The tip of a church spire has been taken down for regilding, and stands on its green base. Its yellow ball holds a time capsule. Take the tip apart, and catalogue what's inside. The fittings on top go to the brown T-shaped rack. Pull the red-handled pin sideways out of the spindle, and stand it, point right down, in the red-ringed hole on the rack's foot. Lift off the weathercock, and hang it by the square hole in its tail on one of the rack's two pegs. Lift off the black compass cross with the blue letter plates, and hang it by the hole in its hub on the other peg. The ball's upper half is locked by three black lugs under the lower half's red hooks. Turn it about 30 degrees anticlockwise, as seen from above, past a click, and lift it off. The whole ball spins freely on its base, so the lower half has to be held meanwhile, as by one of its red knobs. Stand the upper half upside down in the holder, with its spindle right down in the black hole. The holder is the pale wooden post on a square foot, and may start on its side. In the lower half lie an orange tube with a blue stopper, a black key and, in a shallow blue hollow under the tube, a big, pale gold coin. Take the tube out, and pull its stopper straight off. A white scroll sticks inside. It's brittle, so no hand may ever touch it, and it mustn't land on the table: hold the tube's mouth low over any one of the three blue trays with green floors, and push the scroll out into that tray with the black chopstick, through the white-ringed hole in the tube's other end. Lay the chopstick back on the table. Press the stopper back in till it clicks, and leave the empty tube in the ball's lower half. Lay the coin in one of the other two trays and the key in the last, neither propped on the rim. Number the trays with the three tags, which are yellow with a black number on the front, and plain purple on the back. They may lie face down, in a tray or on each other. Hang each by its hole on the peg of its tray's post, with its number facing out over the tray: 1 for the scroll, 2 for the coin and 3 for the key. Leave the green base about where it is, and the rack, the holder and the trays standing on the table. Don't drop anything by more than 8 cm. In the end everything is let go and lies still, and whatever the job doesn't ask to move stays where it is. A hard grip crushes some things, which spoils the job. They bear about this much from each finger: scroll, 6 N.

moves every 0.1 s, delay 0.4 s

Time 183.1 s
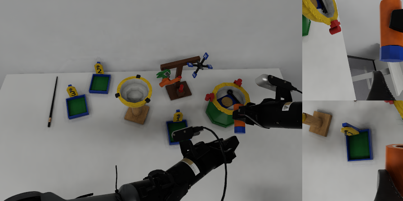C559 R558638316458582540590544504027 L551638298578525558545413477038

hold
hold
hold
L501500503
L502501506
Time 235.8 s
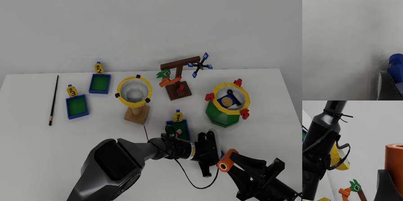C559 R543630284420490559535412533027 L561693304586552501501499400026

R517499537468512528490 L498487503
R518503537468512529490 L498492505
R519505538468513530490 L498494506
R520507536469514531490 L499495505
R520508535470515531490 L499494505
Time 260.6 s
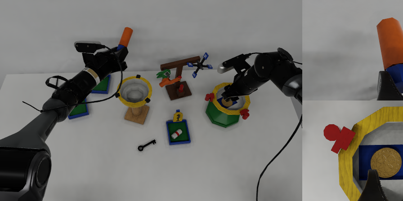C559 R567664348490597520588499548044 L477633372552515584582463456027

R499516499
R499512498
R499508498
R500506497
R500505497
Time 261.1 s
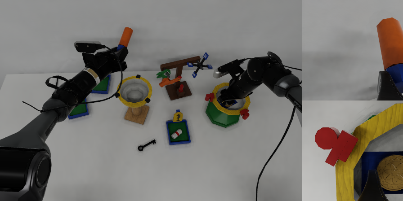C559 R566672349491598517588500548044 L477633372552515584582463456027

R500504497
R500504497
R500504497
R500503498
R500502499
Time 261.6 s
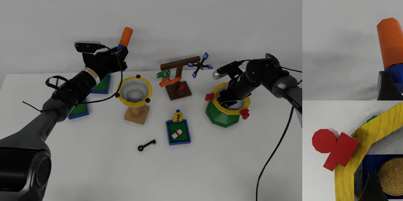C559 R566673349491598517588500548044 L477633372552515584582463456027

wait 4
R500500500499500500495
R500500500499500500495
R500500500500500500493
R500499500500500500493
R500499500500500500493
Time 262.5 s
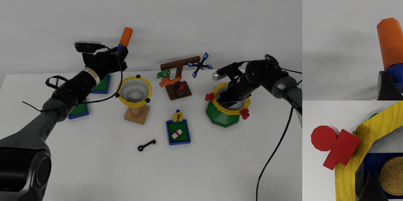C559 R566674349492598516588500548044 L477633372552515584582463456027

R499499500500500500493
R499499500500500500495
R500499500500500500495
R500495500500500500507
R501490500
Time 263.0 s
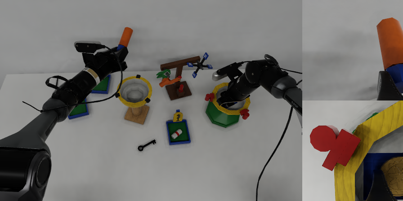C559 R566675349492598516588500548035 L477633372552515584582463456027

R501483500
R501478500
R500478500
R500480500
R501485500
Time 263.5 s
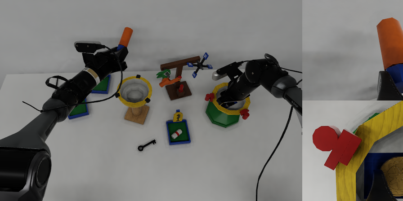C559 R566674349492598515587500548035 L477633372552515584582463456027

R501490500
R501492500
R500493500
R501493500
R501493500
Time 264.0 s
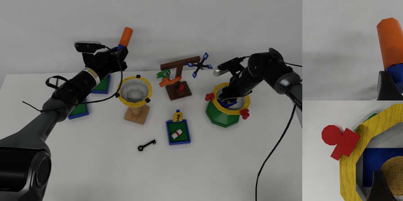C559 R566669348492599514587500549035 L477633372552515584582463456027

R501495500
R500497500
hold
hold
hold
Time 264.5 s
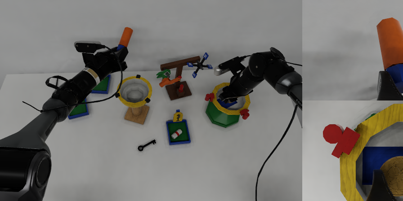C559 R566667348492599515587500549035 L477633372552515584582463456027

R497495493501499500500
R494490485502497500500
R490481466504494500500
R486476451506491500500
R485486446507489500500
R484499448507488499500
R483529459503487498500
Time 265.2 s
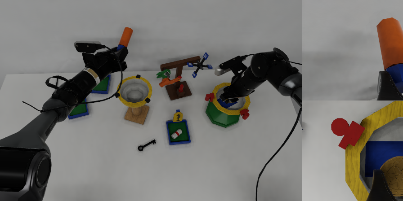C559 R565664345491598517586499550035 L477633372552515584582463456027

R482551469500487497500
R483565476497488496500
R485570478496489496500
R490566484495491496500
R494560489494494496500
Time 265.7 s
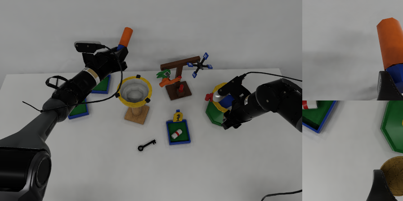C559 R560662324489597522578495563035 L477633372552515584582463456027

R498547497495497497500
R500538501496499498500
R501526501497500499500
R502519499
R503512498
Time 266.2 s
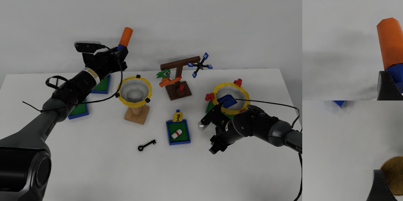C559 R555686316492599514569495572035 L477633372552515584582463456027

R503509498
R503508497
R503508497
R503508497
R502506497
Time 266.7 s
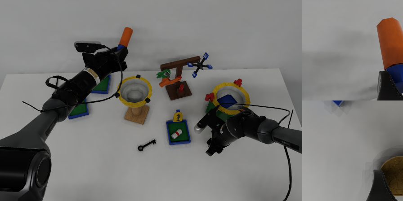C559 R555693316493599512569496573035 L477633372552515584582463456027

R501503498
hold
hold
hold
R500501500500500500514
